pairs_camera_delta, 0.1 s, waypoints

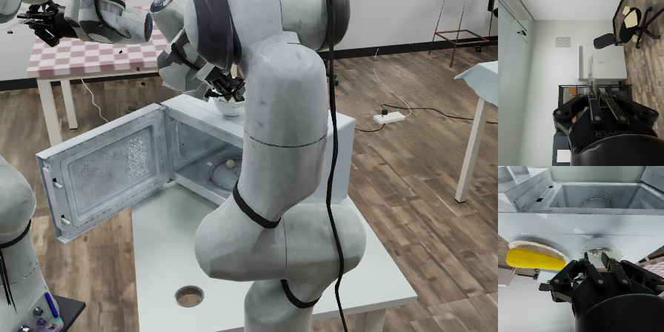R -38 -171 1336, 40 48 78, -75 -32 58, 37. L -565 -370 1338, -96 -14 24, 1 86 52, 9. Camera 852, 0 -86 -52

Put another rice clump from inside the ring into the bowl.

R: position x=-4 y=-14 z=+7 rotation rx=+0.9 ry=-0.4 rz=+0.7 grip=-1 | L: position x=+0 y=+1 z=+0 rotation rx=-0.2 ry=+0.6 rz=+0.3 grip=-9
